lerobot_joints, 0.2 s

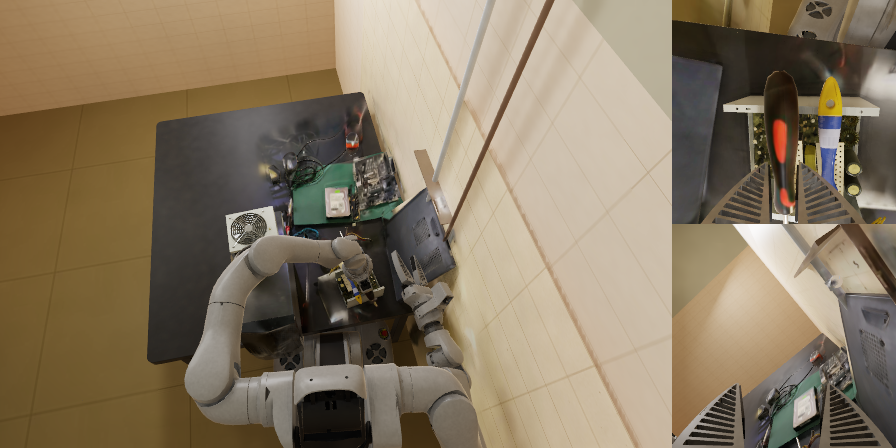R joints -138 -17 13 -135 60 -4 7, 447 -253 322, 98 19 -11, 7 -75 -65, 78. L joints -7 -5 133 -75 -11 6 -38, 484 -127 99, 17 -14 -97, -28 94 -19, 24. Camera -123 -19 1537, 51 -2 -86, -6 -100 -2
{"right_j1.pos": -138.0, "right_j2.pos": -16.8, "right_j3.pos": 12.9, "right_j4.pos": -134.9, "right_j5.pos": 60.3, "right_j6.pos": -4.0, "right_j7.pos": 6.8, "right_grip.pos": 65, "left_j1.pos": -6.8, "left_j2.pos": -5.3, "left_j3.pos": 132.8, "left_j4.pos": -75.2, "left_j5.pos": -10.8, "left_j6.pos": 6.2, "left_j7.pos": -38.4, "left_grip.pos": 20}

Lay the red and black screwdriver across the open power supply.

{"right_j1.pos": -138.0, "right_j2.pos": -16.8, "right_j3.pos": 12.9, "right_j4.pos": -134.9, "right_j5.pos": 60.3, "right_j6.pos": -4.0, "right_j7.pos": 6.8, "right_grip.pos": 65, "left_j1.pos": -6.8, "left_j2.pos": -5.2, "left_j3.pos": 132.9, "left_j4.pos": -75.1, "left_j5.pos": -10.7, "left_j6.pos": 6.1, "left_j7.pos": -38.4, "left_grip.pos": 31}
